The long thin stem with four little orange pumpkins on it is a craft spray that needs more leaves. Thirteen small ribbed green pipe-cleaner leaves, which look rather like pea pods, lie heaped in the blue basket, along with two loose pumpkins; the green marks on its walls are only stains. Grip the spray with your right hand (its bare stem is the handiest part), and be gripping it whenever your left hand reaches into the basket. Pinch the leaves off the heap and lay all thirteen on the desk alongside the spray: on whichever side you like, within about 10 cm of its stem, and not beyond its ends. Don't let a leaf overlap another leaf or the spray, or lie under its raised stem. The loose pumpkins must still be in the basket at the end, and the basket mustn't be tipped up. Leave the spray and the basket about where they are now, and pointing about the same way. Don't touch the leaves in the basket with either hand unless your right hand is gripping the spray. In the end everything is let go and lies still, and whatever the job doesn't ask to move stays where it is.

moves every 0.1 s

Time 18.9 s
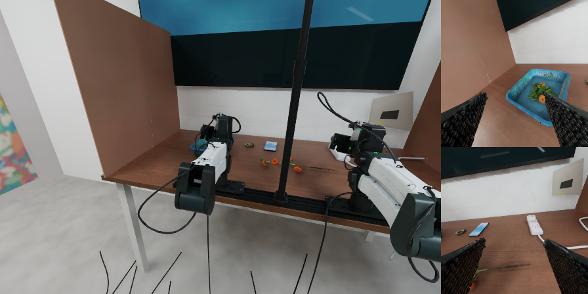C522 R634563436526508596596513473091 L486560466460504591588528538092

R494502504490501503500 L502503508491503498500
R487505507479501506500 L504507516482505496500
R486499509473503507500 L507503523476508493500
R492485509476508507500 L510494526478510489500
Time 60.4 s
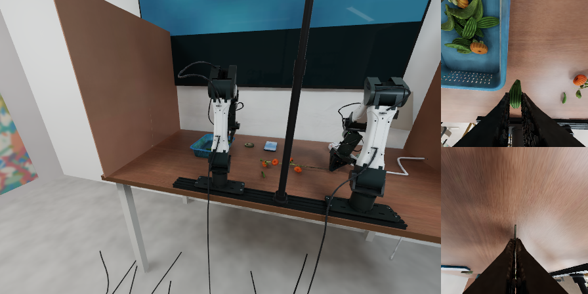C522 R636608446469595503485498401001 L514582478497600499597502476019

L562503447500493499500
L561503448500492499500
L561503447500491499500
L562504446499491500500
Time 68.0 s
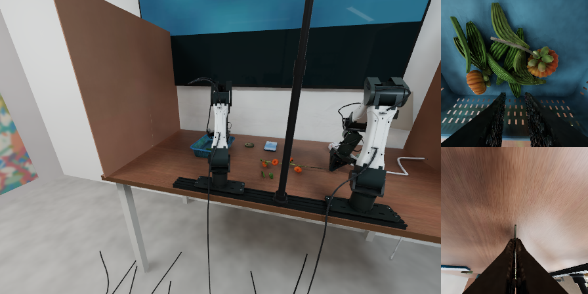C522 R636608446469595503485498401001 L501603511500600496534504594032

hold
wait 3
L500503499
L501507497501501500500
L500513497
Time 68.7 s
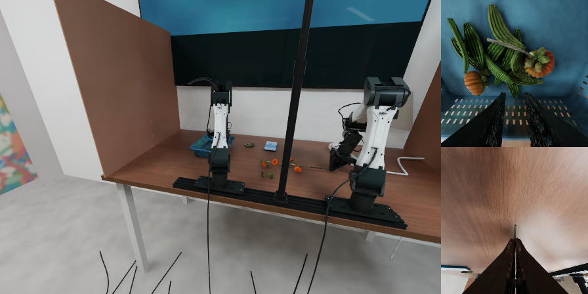C522 R636608446469595503485498401001 L501603512500600498534502594032

L500518493
L500517491
L500516491497501500500
L500513491497501500500
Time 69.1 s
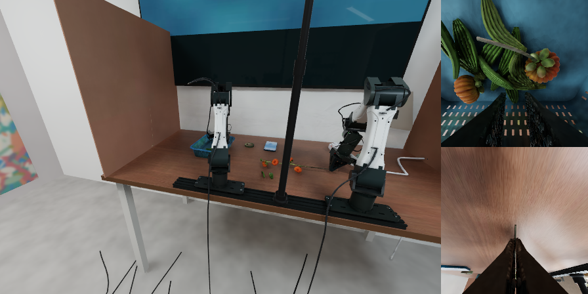C522 R636608446469595503485498401001 L501606512500600498534502594032

L500511492
L500509492
L500508492
L500508492
L500508492
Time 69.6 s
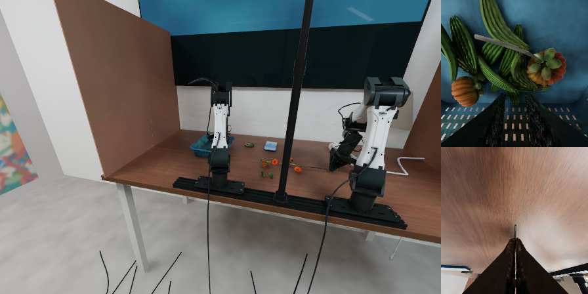C522 R636608446469595503485498401001 L501608511500600497534502594032

L500506494498501500495
L500504497499501500495
L500502499500500500494
L500501499500500500494
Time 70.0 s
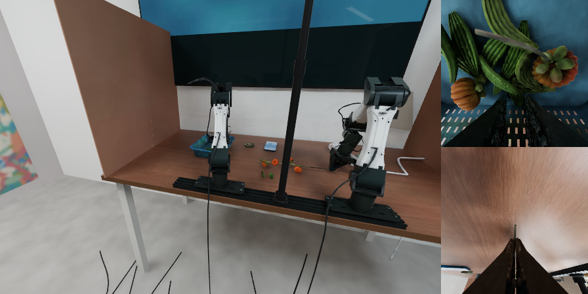C522 R636608446469595503485498401001 L501609510500600496535503594026

L500501499500500500494
L500501499500500500494
L497497503500500500494
L493494506500500500494
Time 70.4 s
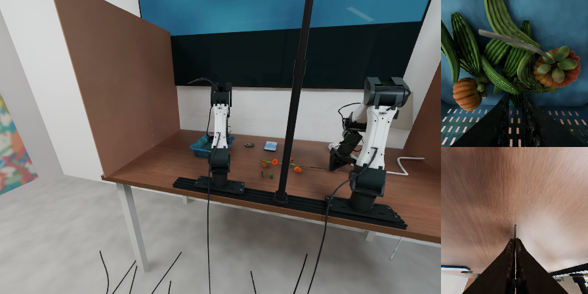C522 R636608446469595503485498401001 L500609510500600496535504594020

L491486508501500499494
L489478510501500499495
L492467510502500499507
L496460512504500499500
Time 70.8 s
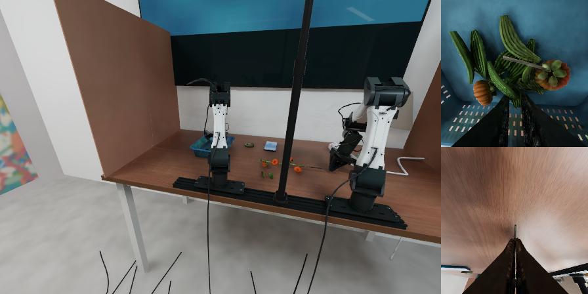C522 R636608446469595503485498401001 L497604510500600492535507594020

L498454511505506499500
L498447512506511499500
L499443509507520499500
L501440506509526498500
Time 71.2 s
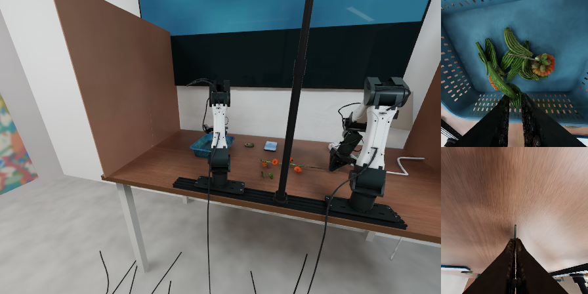C522 R636608446469595503485498401001 L496595509499599489546510588020

L508447494509531498500
L514454486509533498500
L518465479507531498500
L519475477505529499500
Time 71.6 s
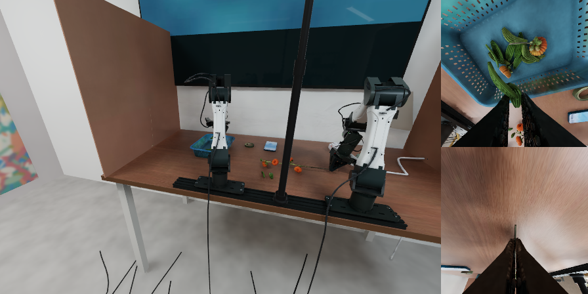C522 R636608446469595503485498401001 L498586503499600492569506572020

L517482486504521499500
L512484495505513499500
L508484501506507499500
L507484501505504499500
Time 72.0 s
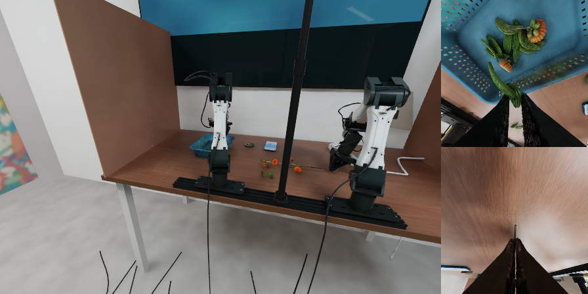C522 R636608446469595503485498401001 L500586501498600492577507563020

L507483502505503499500
L507482502506502499500
L506485502505501499500
L504490501503501499500
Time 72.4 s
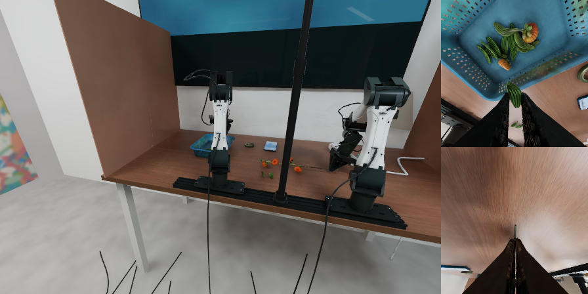C522 R636608446469595503485498401001 L501582501498600497579503562020

L503498500
L502501500
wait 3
L509501492500503499500
L517501484500506500500
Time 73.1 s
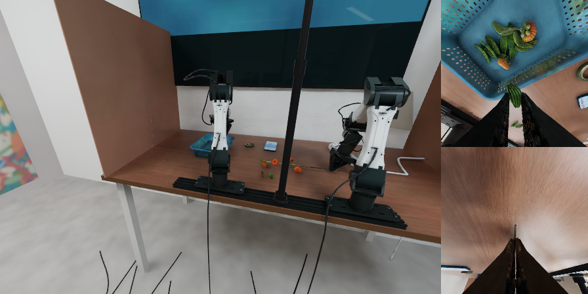C522 R636608446469595503485498401001 L503582500498600497580503560020

L530501469500512500500
L538499461500516500500
L544500452500519500500
L548501449500521500500
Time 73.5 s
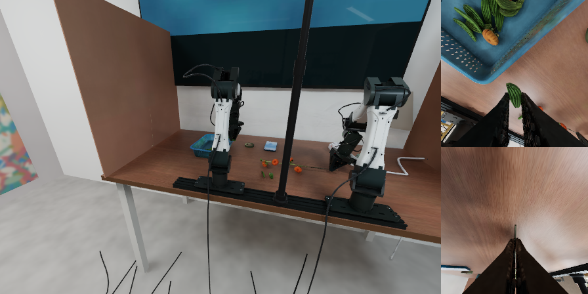C522 R636608446469595503485498401001 L517582486498600497590503543020

L549502447500521500500
L549503448500521499500
L548503447500520499500
L548504447499519500500
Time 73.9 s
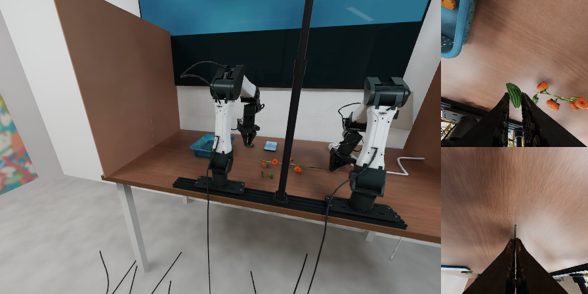C522 R636608446469595503485498401001 L535582468497600499599503515020

L549504447499518500500
L549504447499517500500
L548504447499517500500
L548504448500516500500
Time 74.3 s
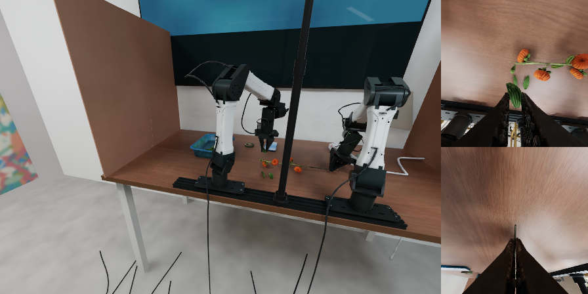C522 R636608446469595503485498401001 L554583449497600499599503487020

L543513453500515500500
L541521460500514500500
L529536472499512502500
L517546481498511504500
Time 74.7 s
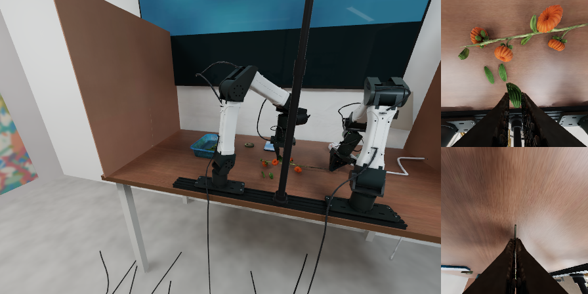C522 R636608446469595503485498401001 L569588436502600501595499468020

L503549490498508506500
L495548494498507506500
L493541497498505505500
L492535497498503505500
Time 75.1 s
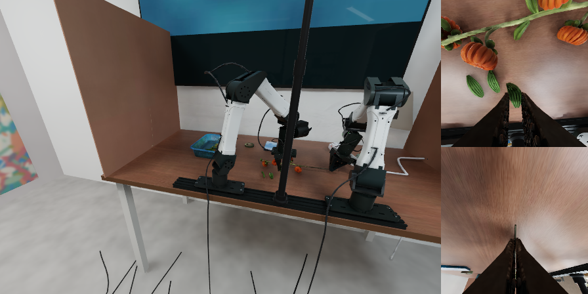C522 R636608446469595503485498401001 L570601434501600501593499462020

L493528498498502505500
L493522498498501505500
L494517498499500504500
L494513498499500504500
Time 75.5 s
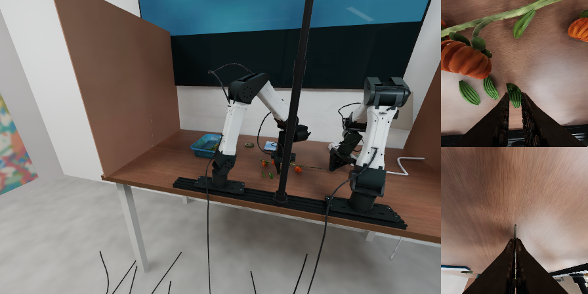C522 R636608446469595503485498401001 L570604434501600501592500461020

L493512498499500504500
L493511498499500504500
L493512498499500504514
L494511499499500504513
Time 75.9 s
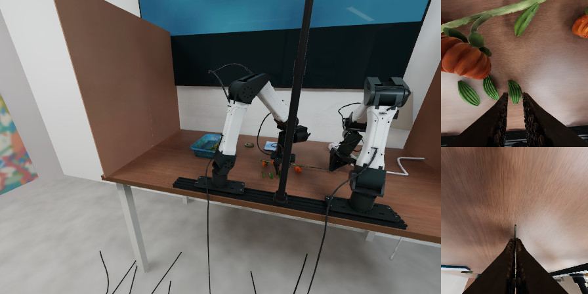C522 R636608446469595503485498401001 L570605434500600500592500461028

L495509499499500504508
L496507499499500503500
L497507500
L497505500
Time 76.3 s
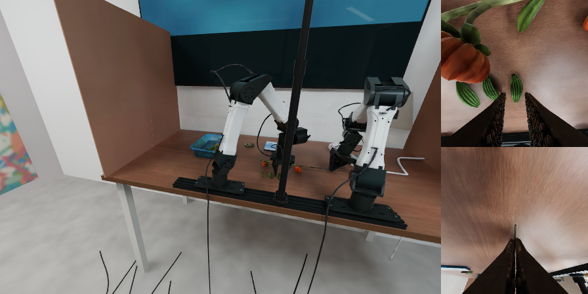C522 R636608446469595503485498401001 L569607434498600500592502461032

L498503500
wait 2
L499495500
L499490501
L501475501
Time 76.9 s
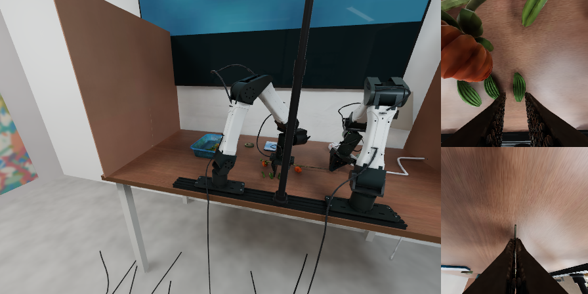C522 R636608446469595503485498401001 L567607433494600498592505461032

L505461503
L506442511502505494500
L505429519503510491500
L488439534503515490500
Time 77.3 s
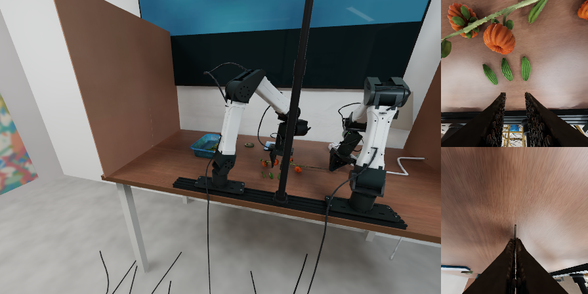C522 R636608446469595503485498401001 L563594434491600497589507455032

L473454549503517490500
L457472555502520493500
L451483555502524495500
L446490552501527497500
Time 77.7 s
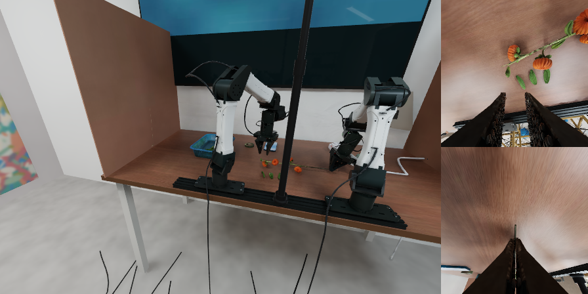C522 R636608446469595503485498401001 L550586452497600499583502444032

L443493550501528498500
L443493550501529498500
L443493550502529498500
L445493553502529498500
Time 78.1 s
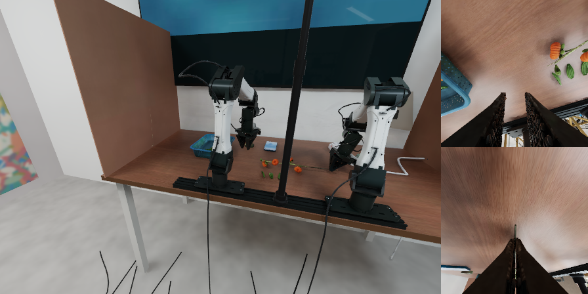C522 R636608446469595503485498401001 L530586468498600498570500429032

L446493557502529499500
L446492558503529499500
L445492558503528499500
L444492558503528499500
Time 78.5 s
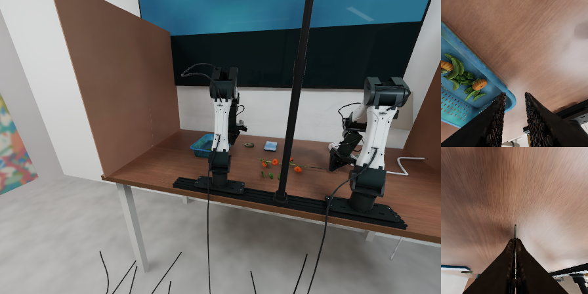C522 R636608446469595503485498401001 L511586486500600498553499415032

L443492558503527500500
L443493557503527500500
L443493556504526500500
L448503550504524500500
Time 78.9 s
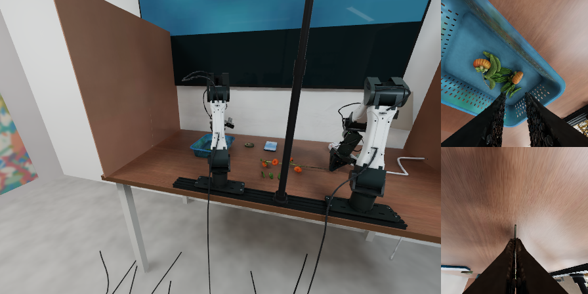C522 R636608446469595503485498401001 L493587504501600499532499405032

L453512543503522500500
L467523530502516501500
L476529521502512501500
L486526513502507501500
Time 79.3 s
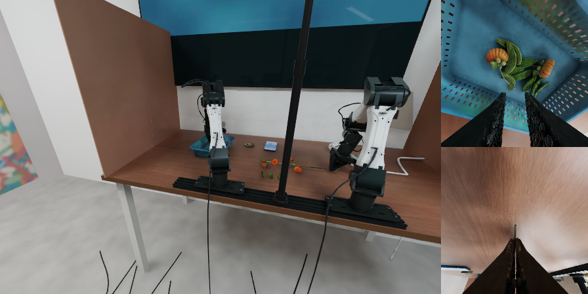C522 R636608446469595503485498401001 L484596512500600500517500401032

L490524507501503500500
L492519501
L492518498
L493511498
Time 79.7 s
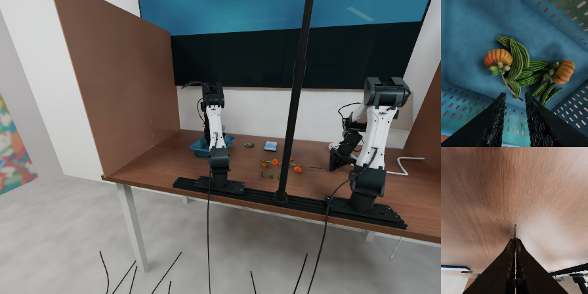C522 R636608446469595503485498401001 L483602514500600500514500401032

L493506498
L493503498
L493502499
L493502499
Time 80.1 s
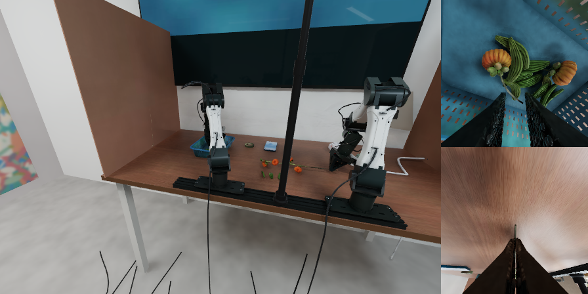C522 R636608446469595503485498401001 L483603514500600500514500401032

L493502499
L494502499
L497501499
hold
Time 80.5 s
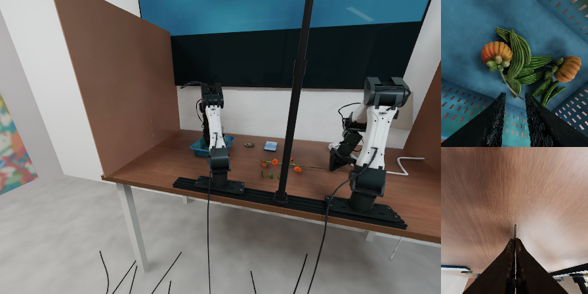C522 R636608446469595503485498401001 L481603513500600500515500401032

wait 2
L498504498500501500500
L496508497
L496509497
L497507498
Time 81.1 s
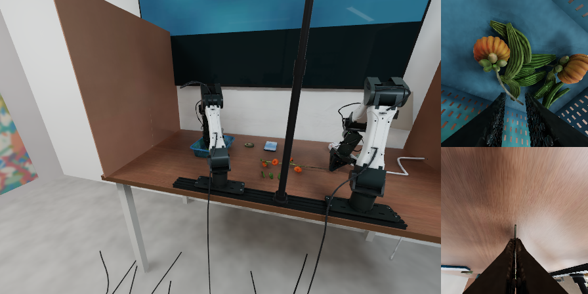C522 R636608446469595503485498401001 L480605513500600500515500401032

L499507499
L500507499
L500508499
L500507500
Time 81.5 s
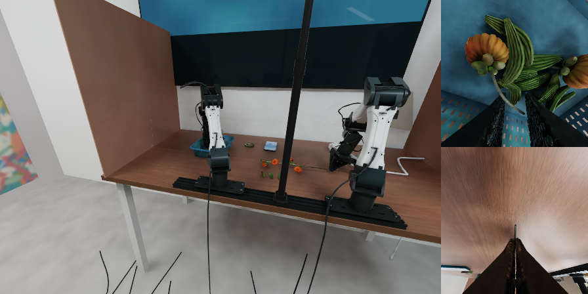C522 R636608446469595503485498401001 L480608513500600500514500401032

L500505500
hold
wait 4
L500501500500500501495
L500501500500500501495
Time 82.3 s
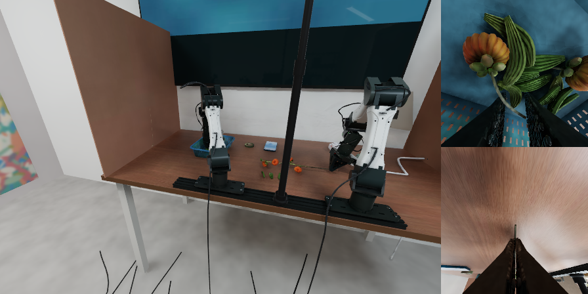C522 R636608446469595503485498401001 L480609513500600501514501401029

L500501499500500500494
L501501498499500500494
L501501497499500500494
L501501497499500500494
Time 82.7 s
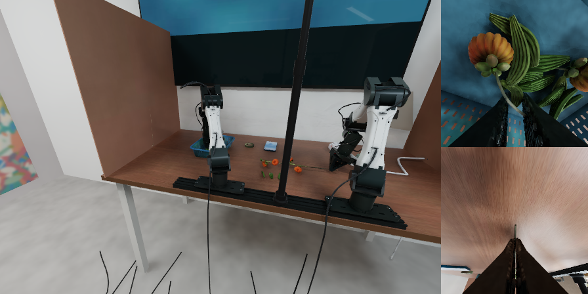C522 R636608446469595503485498401001 L480609514500600502514502401021

L502498498499500500494
L503494498499500500494
L503486498499500500494
L504478498499500500495
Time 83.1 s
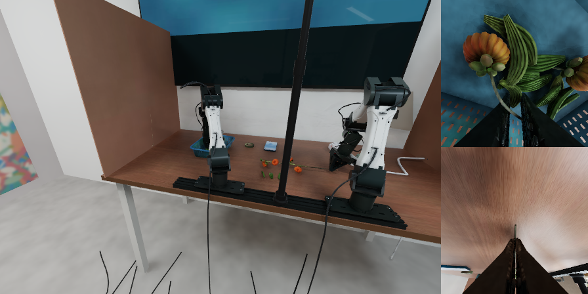C522 R636608446469595503485498401001 L480608512501600499514499401018

L503465502501500500495
L502453509504500501507
L501439516508494501500
L501430517510487502500
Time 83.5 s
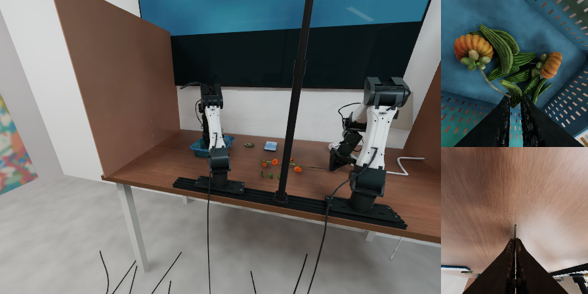C522 R636608446469595503485498401001 L481602508502599490516490402017

L504431507512478503500
L506432497513472504500
L510444481511468504500
L514460467508466502500
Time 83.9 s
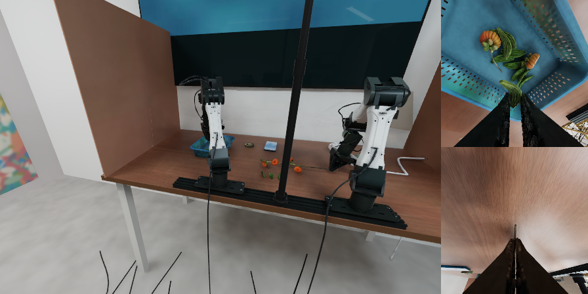C522 R636608446469595503485498401001 L482588503501600495541495409017

L514473469506469502500
L513477476507473502500
L509478491507482502500
L507479500507489501500
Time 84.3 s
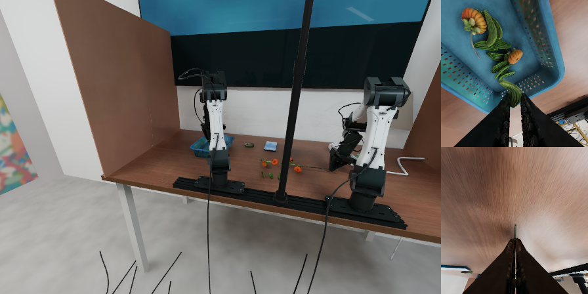C522 R636608446469595503485498401001 L485586493500600494562495422017

L505480506508494501500
L504481507508497501500
L504480507507499501500
L504480508508500501500
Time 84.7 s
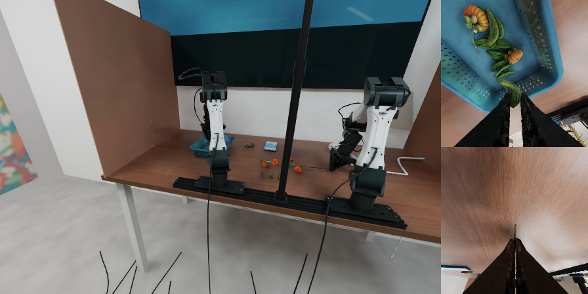C522 R636608446469595503485498401001 L485585493500600495565496424017

L503482508507500501500
L502487506505500501500
L500494505
L500497504
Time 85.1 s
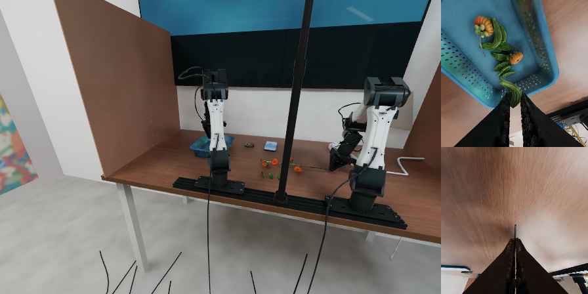C522 R636608446469595503485498401001 L486582494499600498565499424017

L499497504
L500498504
L500499502
hold
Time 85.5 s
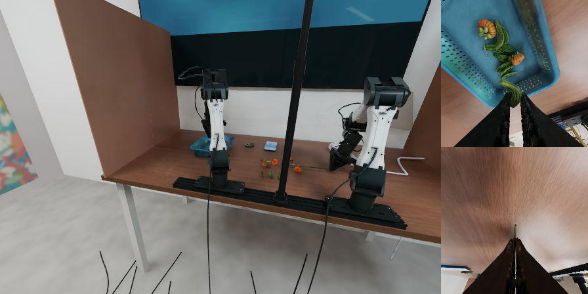C522 R636608446469595503485498401001 L486582495499600500565501424017

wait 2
L510501493500499500500
L520501486500497500500
L537502470499494500500
L547505459497492499500
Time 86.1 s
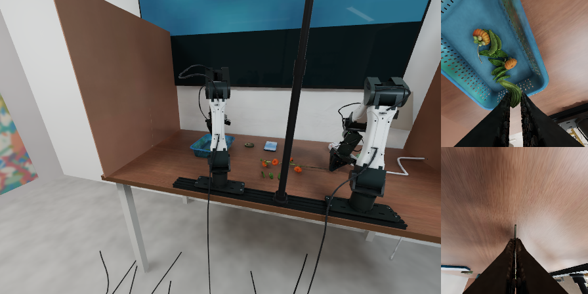C522 R636608446469595503485498401001 L494580491499600503565503424017

L555507452497489499500
L558508450497486499500
L559509447496484500500
L559509447496483500500
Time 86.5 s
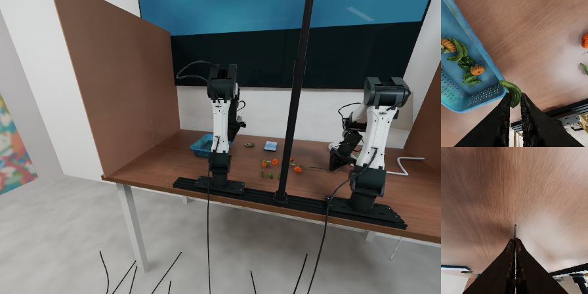C522 R636608446469595503485498401001 L516580477499600503569503428017

L558510448496481500500
L557511448497480500500
L556511448497479501500
L555511448496479501500
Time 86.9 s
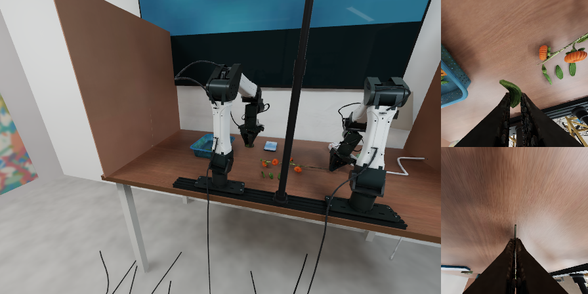C522 R636608446469595503485498401001 L538581461499600503575503434017

L554510449496479501500
L554511449496478502500
L555511451496478502500
L558511455497478502500
